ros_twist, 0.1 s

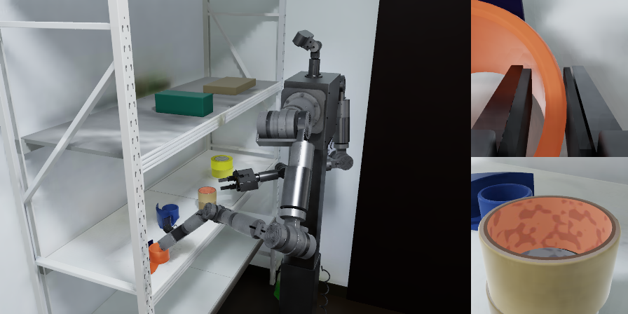R 385 40 121, 86 49 -13, 50 -87 0, 80. L 433 487 42, 72 -13 -69, -18 -98 0, 11. Camera -332 1656 900, 35 -87 -34, -93 -37 0

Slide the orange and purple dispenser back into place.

right_twist: {linear: {x: 0.000, y: 0.000, z: 0.000}, angular: {x: 0.00, y: 0.00, z: 0.00}}
right_gripper: {position: 0.080}
left_twist: {linear: {x: -0.001, y: 0.005, z: 0.025}, angular: {x: 0.01, y: 0.00, z: -0.25}}
left_gripper: {position: 0.000}
